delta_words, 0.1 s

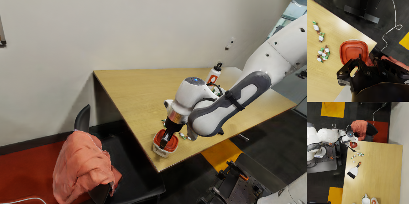R 222 570 517, 1 100 0, -44 0 -90, 40. Camera 662, 17 56 81, 96 -29 0

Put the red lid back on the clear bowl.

R up 18 near 1 tipaway 0 open 1
